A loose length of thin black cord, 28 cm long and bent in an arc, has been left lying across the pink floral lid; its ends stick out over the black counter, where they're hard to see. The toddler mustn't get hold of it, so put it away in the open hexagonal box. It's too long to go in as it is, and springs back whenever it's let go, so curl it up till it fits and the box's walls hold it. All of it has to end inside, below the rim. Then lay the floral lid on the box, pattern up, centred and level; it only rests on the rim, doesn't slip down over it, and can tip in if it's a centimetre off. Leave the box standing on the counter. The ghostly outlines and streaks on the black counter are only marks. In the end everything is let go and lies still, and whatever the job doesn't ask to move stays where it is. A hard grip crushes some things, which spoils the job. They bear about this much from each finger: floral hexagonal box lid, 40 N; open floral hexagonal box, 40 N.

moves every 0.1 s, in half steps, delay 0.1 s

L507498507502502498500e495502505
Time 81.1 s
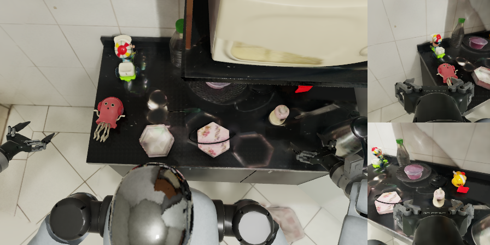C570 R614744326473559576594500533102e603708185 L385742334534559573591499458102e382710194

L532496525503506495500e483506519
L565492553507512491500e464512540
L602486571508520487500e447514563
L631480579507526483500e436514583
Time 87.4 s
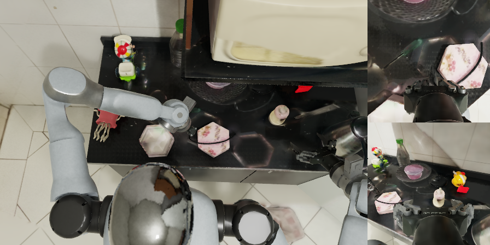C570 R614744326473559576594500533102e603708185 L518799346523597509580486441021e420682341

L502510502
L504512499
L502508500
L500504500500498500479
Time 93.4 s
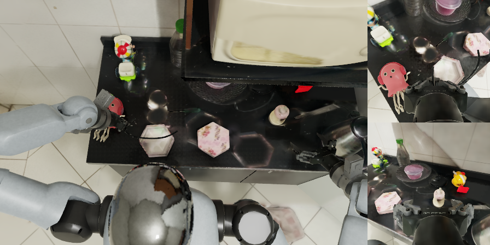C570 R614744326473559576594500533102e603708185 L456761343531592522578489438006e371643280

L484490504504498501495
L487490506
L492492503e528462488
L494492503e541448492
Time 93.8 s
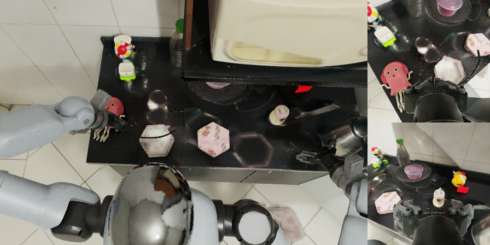C570 R614744326473559576594500533102e603708185 L454760343531592524578490439006e375637277

L488492504
L490492503
L492492503e531466491
L495492505502500498495e541458492
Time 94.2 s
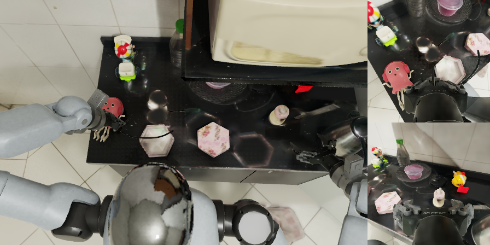C570 R614744326473559576594500533102e603708185 L453759343531592524578490438006e380630276

L489492506
L489492506
L491492505e523478490
L493492505e529474492
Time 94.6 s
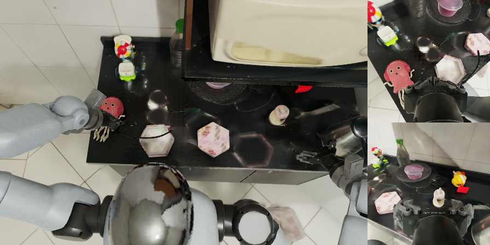C570 R614744326473559576594500533102e603708185 L451758342531592524578490438006e385626274

L491492505504500499495
L495492507
L500496502e514488500
L503496504e517488504
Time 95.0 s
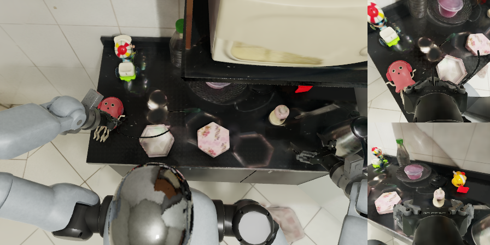C570 R614744326473559576594500533102e603708185 L449757343532591525578490438006e388623273

hold
hold
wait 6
R497500505e505498503
R488504514500494498500e516494512
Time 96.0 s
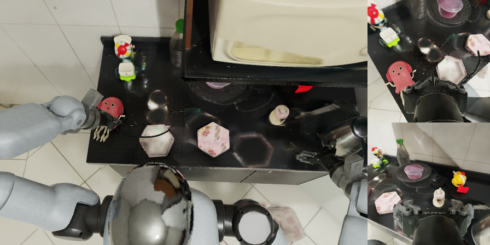C570 R614744326473559576594500533102e605707186 L449757343531591525578490438006e389622273

R472508529497488496500e534490527
R458514543497482496500e551484541
R442520555497476494500e563478557
R428524561495472495500e572474572
